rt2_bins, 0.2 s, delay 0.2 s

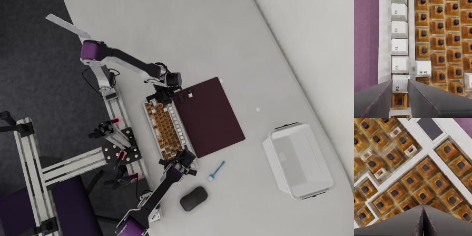R 189 -162 34, 17 20 -96, 77 -64 0, 0. L 244 123 51, 10 -34 -94, -99 1 -11, 14. Camera 149 -227 1201, 9 22 -97, 93 -36 0

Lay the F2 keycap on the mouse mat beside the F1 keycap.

0 129 128 130 129 127 128 255 158 126 127 128 135 131 255
